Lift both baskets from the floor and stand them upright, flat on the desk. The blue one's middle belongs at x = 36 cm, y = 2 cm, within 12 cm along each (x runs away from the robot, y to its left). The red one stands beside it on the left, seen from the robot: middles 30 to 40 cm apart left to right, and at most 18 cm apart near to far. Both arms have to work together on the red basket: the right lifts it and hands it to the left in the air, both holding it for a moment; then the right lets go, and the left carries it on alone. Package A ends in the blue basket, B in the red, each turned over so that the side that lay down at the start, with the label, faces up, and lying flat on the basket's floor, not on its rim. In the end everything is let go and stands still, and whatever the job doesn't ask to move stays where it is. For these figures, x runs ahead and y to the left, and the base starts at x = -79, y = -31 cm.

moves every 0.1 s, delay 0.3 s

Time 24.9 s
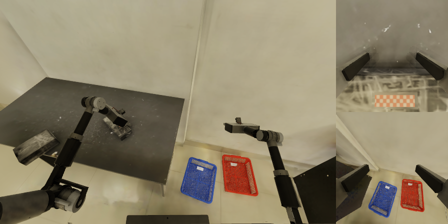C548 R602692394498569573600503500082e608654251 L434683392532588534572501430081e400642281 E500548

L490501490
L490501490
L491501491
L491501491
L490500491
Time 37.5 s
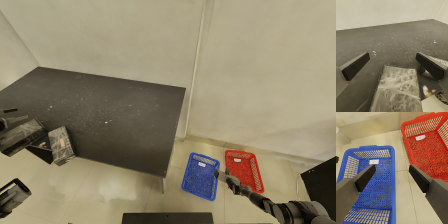C548 R606788349513579560593512464058e598647266 L330627363544548576586501449081e360637264 E500548

R500513500 L500495500
R500512501 L500494500
R500507501 L500494499
R500506500 L500495500
R500507500 L500494500
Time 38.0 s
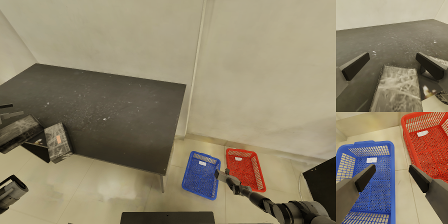C548 R609789354513579560593512465058e601648271 L333621367544548576586501449081e361635270 E500548

R500508500 L500496500
R500508500 L500497500
R500507500 L500497500
R500507500 L500497500
R500506500 L500497500
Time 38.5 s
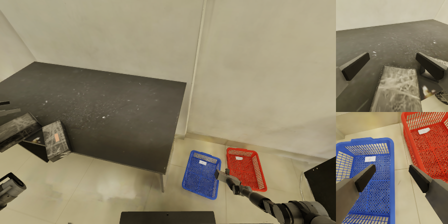C548 R605788351513579560593511465058e598647267 L329616362544548576587501450081e356634267 E500548

R500505500 L500497500
R500505500 L500498500
R500505500 L500498500
R500505501 L500498499
R500505500
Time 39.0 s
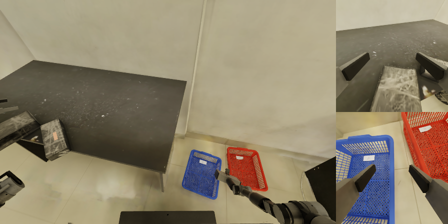C548 R606788352513579560593511465058e598647269 L330613365544548576586501450081e355632270 E500548

R500505500
R500504502e502507495
R500504501e503508492
R500505499
R501506499e503506497
